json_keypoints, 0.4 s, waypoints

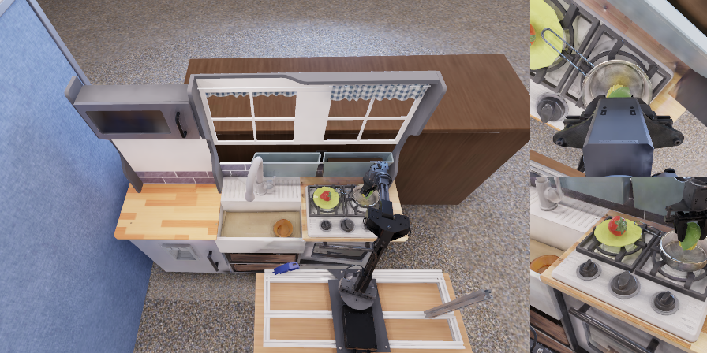R 353 -81 80, 2 0 -100, 59 -81 1, 31. Camera -212 242 1057, 53 5 -84, 4 -100 -3
{"arm": {"points": [351.4, -80.2, 200.5, 338.1, -59.9, 80.2, 368.3, -101.2, 80.8]}}

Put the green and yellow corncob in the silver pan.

{"arm": {"points": [353.7, -78.0, 181.3, 346.6, -69.9, 61.3, 358.4, -86.1, 61.2]}}
